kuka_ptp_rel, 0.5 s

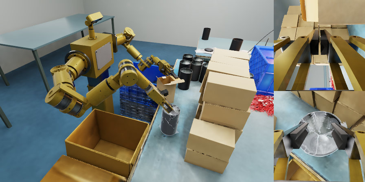R joints 4 31 34 -75 84 87 -5, 644 -374 153, 53 37 -76, 57 -82 0, 48. L joints 38 82 -35 -86 3 30 45, 609 -54 170, 63 -78 1, 1 0 -100, 3. Camera 695 -1071 736, -28 78 -56, 94 34 0

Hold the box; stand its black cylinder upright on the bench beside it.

R: PTP_REL {A1 -0.36, A2 -0.11, A3 -0.16, A4 -0.31, A5 0.01, A6 -0.17, A7 0.04}
R: GRIP(89.1)
L: GRIP(1.3)
